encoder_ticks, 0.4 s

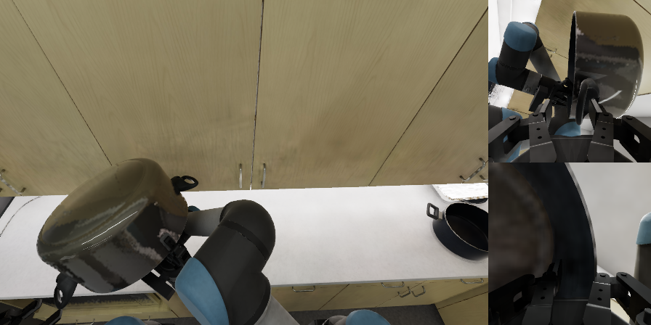R joints -125 -40 89 -318 -90 -88, 170 183 576, 1 1 100, -54 -84 1, 17. L joints -98 -75 123 -28 -134 78, 59 458 432, 59 -77 25, 21 45 87, 45. Camera -61 19 1074, 67 -3 -75, -2 -100 2
625,1591,3060,-1569,1023,1049,17,934,1196,3444,1732,528,2935,45

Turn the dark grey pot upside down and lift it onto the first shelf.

613,1557,3061,-1548,1027,1024,0,936,1193,3422,1707,529,2908,45
